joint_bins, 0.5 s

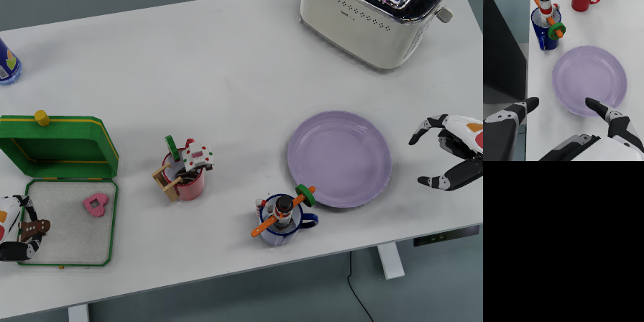R joints 84 -78 -25 94 -44 3 11, 403 -322 183, 7 67 -74, 100 -5 4, 55, tips -7 93 205, -9 170 212, -16 119 145, -37 124 145, -55 128 144. L joints -28 56 -37 -84 93 -3 1, 432 320 74, 2 -37 -93, 100 -6 4, 23, tips -16 123 184, -11 174 184, 1 134 131, 21 141 129, 39 150 128. Camera 148 9 948, 37 -7 -93, -18 -98 0

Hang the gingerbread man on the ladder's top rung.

128 128 128 128 128 128 128 146 128 128 128 128 128 128 128 128 128 128 128 128 128 128 128 155 104 114 117 96 171 135 0 128 128 128 128 128 128 128 128 128 128 128 128 128 128 128
